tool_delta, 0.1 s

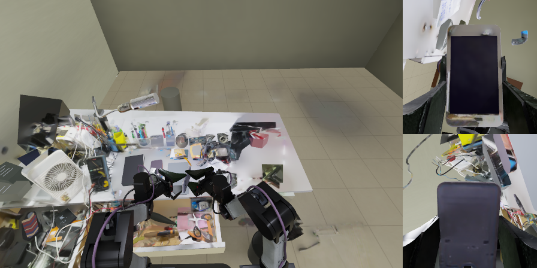R -68 765 451, -66 19 72, -6 95 -30, 63. L -92 755 425, 69 27 67, 6 -94 33, 63. Camera 886, -1 73 69, 100 1 0

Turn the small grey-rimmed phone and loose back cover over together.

R501501499500500500459 L500498500501500500465
